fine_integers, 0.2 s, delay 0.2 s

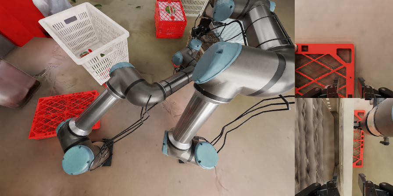R 742 -392 272, 14 2 -99, -21 98 -1, 42. L 611 -340 25, 1 -4 -100, -21 98 -4, 39. Camera 64 -2 756, 40 -4 -91, -3 -100 3
74207,-39184,27161,-3187,29826,113,4248,61078,-34030,2538,-3292,31204,-572,3947

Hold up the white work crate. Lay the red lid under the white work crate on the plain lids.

74514,-39196,24577,-3188,29898,131,206,61059,-34063,1603,-3310,31190,-548,0
